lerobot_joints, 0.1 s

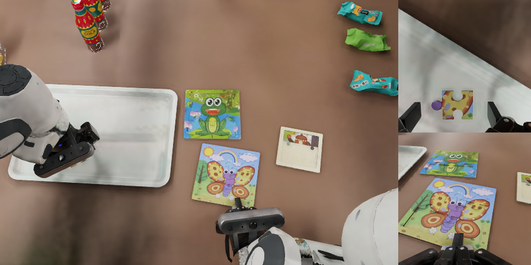R joints 72 24 9 -140 -95 129 157, 215 -85 20, 76 12 -64, 14 -99 -1, 0. L joints -1 10 -27 -158 21 166 102, 328 324 15, 1 0 -100, -51 86 0, 88. Camera 8 -14 861, 42 3 -91, 4 -100 -1
{"right_j1.pos": 71.7, "right_j2.pos": 23.9, "right_j3.pos": 9.1, "right_j4.pos": -140.2, "right_j5.pos": -94.8, "right_j6.pos": 128.5, "right_j7.pos": 157.0, "right_grip.pos": 0, "left_j1.pos": -1.1, "left_j2.pos": 10.2, "left_j3.pos": -26.6, "left_j4.pos": -157.6, "left_j5.pos": 21.3, "left_j6.pos": 166.3, "left_j7.pos": 102.4, "left_grip.pos": 100}

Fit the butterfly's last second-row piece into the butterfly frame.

{"right_j1.pos": 72.0, "right_j2.pos": 26.6, "right_j3.pos": 9.1, "right_j4.pos": -139.3, "right_j5.pos": -94.7, "right_j6.pos": 128.0, "right_j7.pos": 158.5, "right_grip.pos": 0, "left_j1.pos": -1.1, "left_j2.pos": 11.1, "left_j3.pos": -26.5, "left_j4.pos": -156.9, "left_j5.pos": 21.3, "left_j6.pos": 166.2, "left_j7.pos": 102.4, "left_grip.pos": 100}
